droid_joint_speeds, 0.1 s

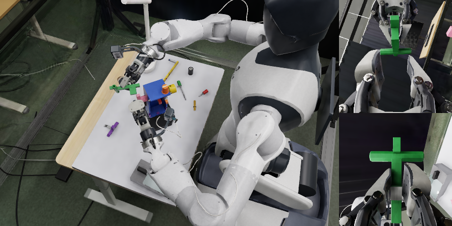R joints -17 -73 25 -80 49 32 27, 518 158 355, 29 90 -32, 11 -36 -93, 15. L joints 42 -14 -6 -112 96 46 15, 449 199 331, 67 -67 33, 10 -35 -93, 35. Camera 110 743 1244, 19 -51 -84, -94 -35 0

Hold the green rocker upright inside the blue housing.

[0.00, 0.00, 0.00, 0.00, 0.00, 0.00, 0.00, 1.00, 0.01, -0.08, 0.00, -0.04, 0.12, 0.01, -0.21, 0.71]
